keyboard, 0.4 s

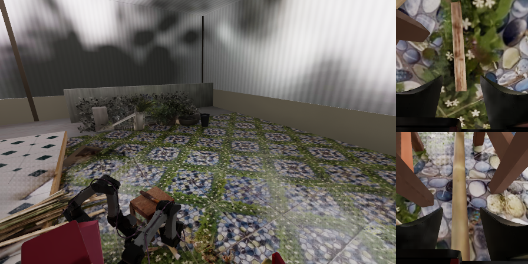R -238 1119 1011, -58 31 76, 80 3 60, 69. L -413 1104 902, 58 82 0, 4 -3 -100, 69. Camera 1171, 0 33 95, 100 0 0

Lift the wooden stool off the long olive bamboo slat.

L> f1
